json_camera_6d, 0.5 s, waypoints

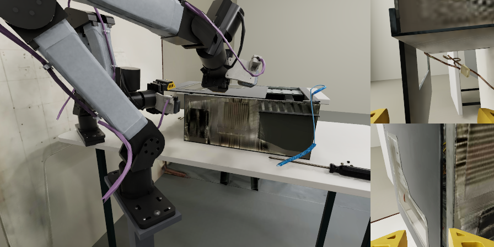R 105 -122 610, 30 19 93, -19 97 -14, 25. L -47 -97 754, 71 -19 67, -8 94 34, 58. Camera 289, 0 -95 -30
{"right": {"position": [0.105, -0.122, 0.610], "rotation": [0.933, 0.140, -0.332, -0.195, 0.971, -0.136], "gripper": 0.025}, "left": {"position": [-0.047, -0.097, 0.754], "rotation": [0.695, 0.296, -0.655, -0.077, 0.937, 0.342], "gripper": 0.058}}

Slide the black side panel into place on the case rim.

{"right": {"position": [0.120, -0.156, 0.596], "rotation": [0.911, 0.124, -0.393, -0.151, 0.988, -0.038], "gripper": 0.026}, "left": {"position": [-0.079, -0.106, 0.745], "rotation": [0.630, 0.340, -0.698, -0.135, 0.933, 0.333], "gripper": 0.060}}
